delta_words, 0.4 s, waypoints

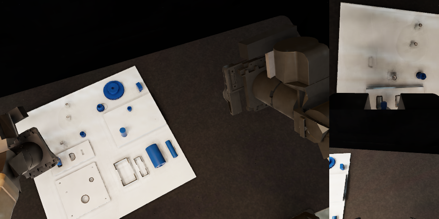R 173 536 262, -30 67 68, 91 -1 41, 73. L -270 703 140, -3 90 43, 87 -19 46, 7. Camera 756, 1 93 37, 100 -1 0

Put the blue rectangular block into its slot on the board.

R right 0 tipaway 0 L down 6 near 2 tipnear 1 close 7
